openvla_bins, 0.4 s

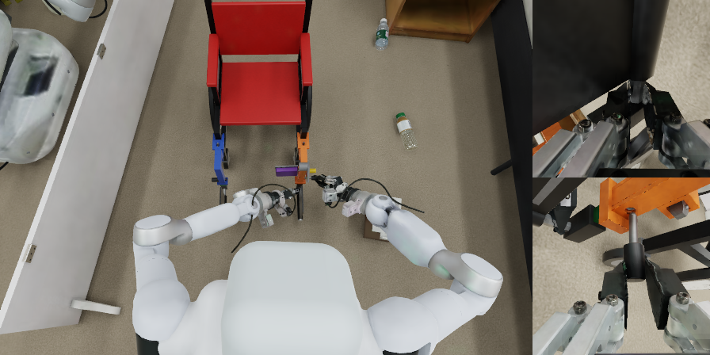R 191 2 1356, -62 -37 69, 0 -89 -46, 16. L 133 50 1427, 71 -18 68, -63 27 73, 12. Camera 1440, 0 -35 -94

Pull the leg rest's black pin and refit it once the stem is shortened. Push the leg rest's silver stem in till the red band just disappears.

125 129 127 129 126 128 0 128 129 128 128 128 128 21
